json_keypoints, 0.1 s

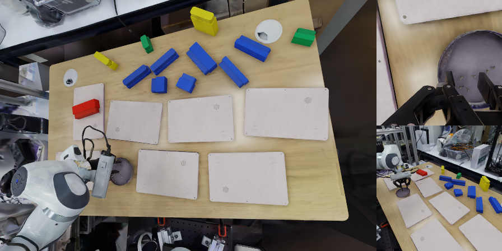R 340 294 41, -1 -3 -100, -99 15 0, 37. Camera 459 -199 700, 9 28 -95, 7 -96 -28
{"arm": {"points": [340.4, 298.5, 160.5, 367.6, 290.1, 40.5, 311.4, 298.7, 40.6]}}

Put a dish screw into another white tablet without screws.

{"arm": {"points": [338.6, 298.0, 159.1, 366.5, 289.6, 39.3, 310.2, 298.7, 39.1]}}
